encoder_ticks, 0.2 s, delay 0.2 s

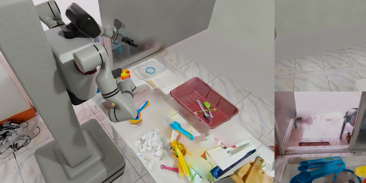R joints 4 103 -134 -95 -103 -43 106, 179 32 60, 5 80 -59, 100 -4 3, 23. L joints -14 -121 84 88 161 45 -173, 521 240 129, 80 -11 -59, -14 -99 -1, 63. Camera -220 -798 966, 41 55 -73, 80 -60 0
2091,3216,526,968,880,1553,3253,23,1889,674,2998,3051,3879,2561,77,63

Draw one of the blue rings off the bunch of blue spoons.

2079,3308,518,1122,966,1587,3113,24,1889,674,2998,3051,3879,2561,77,63
